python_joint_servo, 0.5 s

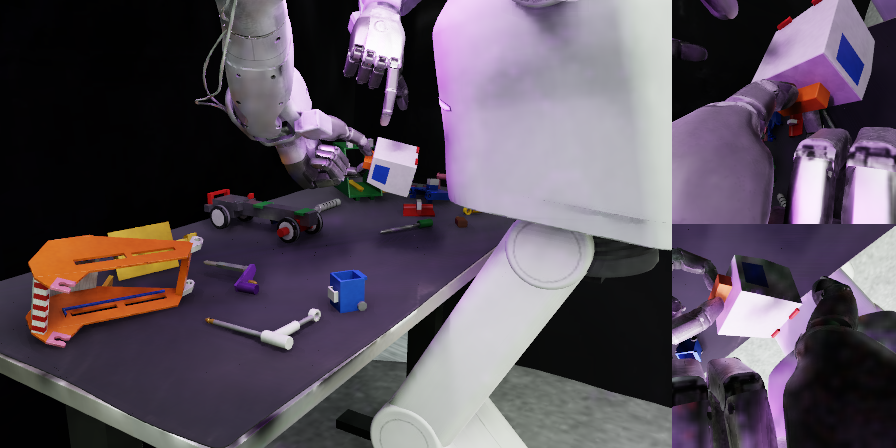R joints 141 -19 -44 112 -104 -9 35, 294 -4 250, 7 -15 -99, 15 -97 16, 89, tips -52 -44 202, -52 -148 200, -18 -75 99, 1 -78 91, 19 -87 80. L joints 107 -44 -42 99 -3 28 -17, 309 32 171, -68 -71 -16, 34 -12 -93, 12, tips -39 85 193, -39 105 194, -17 75 101, 3 76 93, 21 82 84. Camera -227 922 338, 54 -80 -26, -83 -56 0
right.servo_j([2.465, -0.329, -0.773, 1.954, -1.816, -0.158, 0.609])
right.gripper.move(0.089)
right.move_thumb(-0.052, -0.044, 0.202)
right.move_index(-0.052, -0.148, 0.200)
right.move_middle(-0.018, -0.075, 0.099)
right.move_ring(0.001, -0.078, 0.091)
right.move_little(0.019, -0.087, 0.080)
left.servo_j([1.866, -0.767, -0.725, 1.730, -0.059, 0.495, -0.295])
left.gripper.move(0.012)
left.move_thumb(-0.039, 0.085, 0.193)
left.move_index(-0.039, 0.105, 0.194)
left.move_middle(-0.017, 0.075, 0.101)
left.move_ring(0.003, 0.076, 0.093)
left.move_little(0.021, 0.082, 0.084)

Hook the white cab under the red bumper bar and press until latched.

right.servo_j([2.547, -0.243, -0.755, 2.030, -1.886, -0.216, 0.557])
right.gripper.move(0.092)
right.move_thumb(-0.052, -0.045, 0.202)
left.gripper.move(0.000)
